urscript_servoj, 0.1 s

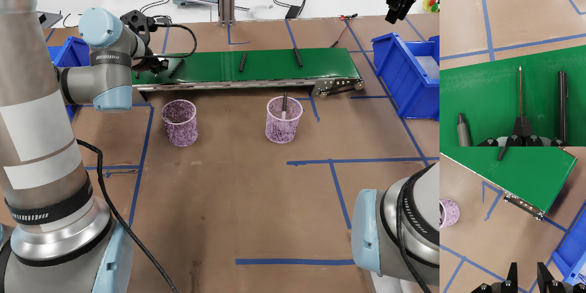R joints 75 -96 103 -100 -87 -45, 480 -355 294, 4 2 -100, 51 -86 0, 23. L joints -88 -113 -129 11 81 11, 601 218 88, 62 -13 -77, -21 -98 0, 1. Camera -123 23 614, 63 1 -78, -1 -100 -3
servoj([1.3086, -1.6811, 1.7996, -1.7457, -1.5258, -0.7926]) # right
rq_move(189) # right
servoj([-1.5404, -1.9705, -2.2508, 0.1923, 1.4168, 0.1884]) # left
rq_move(251) # left

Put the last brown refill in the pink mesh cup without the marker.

rq_move(191) # right
servoj([-1.5433, -1.7957, -2.2316, -0.1081, 1.3965, 0.3875]) # left
rq_move(255) # left
